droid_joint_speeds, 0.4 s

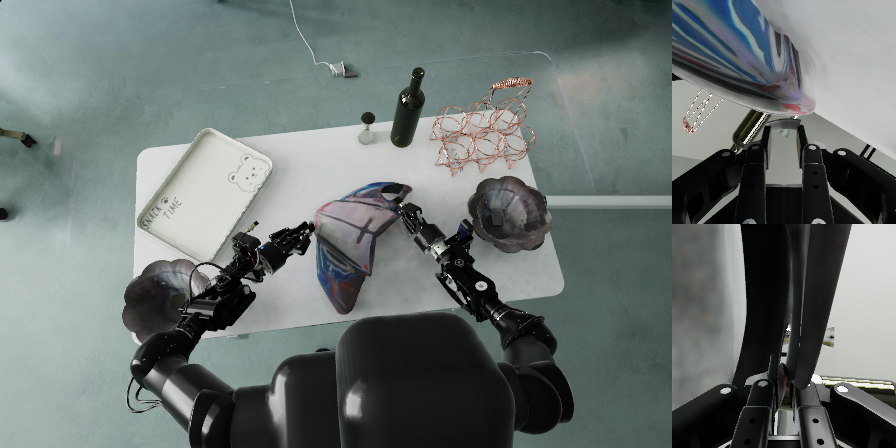R joints 18 -11 44 55 -52 5 23, 479 -147 66, 86 47 -20, 19 6 98, 10. L joints -26 28 -27 -72 93 5 -20, 421 111 86, 63 -71 -31, 46 67 -58, 26. Camera 74 49 1166, 31 -1 -95, -8 -100 -1

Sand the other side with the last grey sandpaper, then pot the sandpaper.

[0.00, 0.00, 0.00, 0.00, 0.00, 0.00, 0.00, 1.00, -0.02, -0.12, 0.01, 0.17, 0.00, 0.01, -0.08, 1.00]
